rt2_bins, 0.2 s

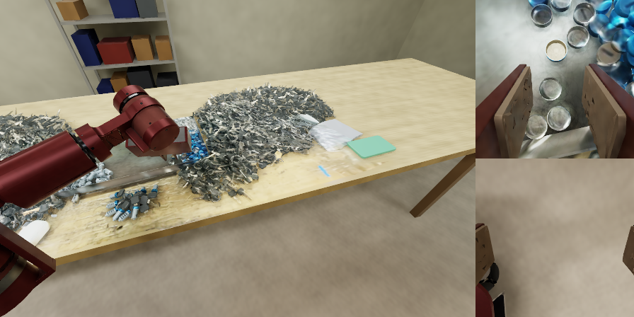R 339 -412 -437, 14 -1 -99, 4 -100 2, 74. L 896 202 39, 49 7 -87, 14 -99 -1, 26. Base. Camera 431 2 452, 74 0 -67, 0 -100 0

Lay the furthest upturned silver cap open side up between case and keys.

0 128 128 128 128 128 128 1 130 129 127 129 127 128 166 128 128 128
